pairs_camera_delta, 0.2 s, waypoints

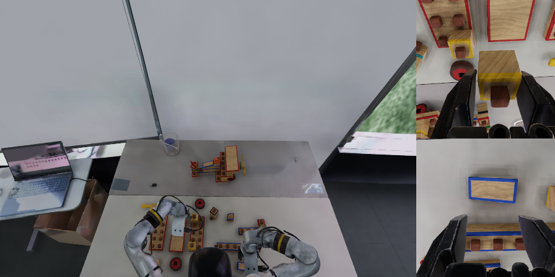R 159 491 891, 1 74 67, -100 -3 5, 45. L -114 347 979, 2 44 90, -100 -7 6, 31. Camera 1086, -2 -65 -76

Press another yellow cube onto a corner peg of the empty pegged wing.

R: position x=+0 y=+0 z=+0 grip=+1 | L: position x=-65 y=+1 z=+19 rotation rx=+0.0 ry=-0.7 rz=-0.6 grip=-31
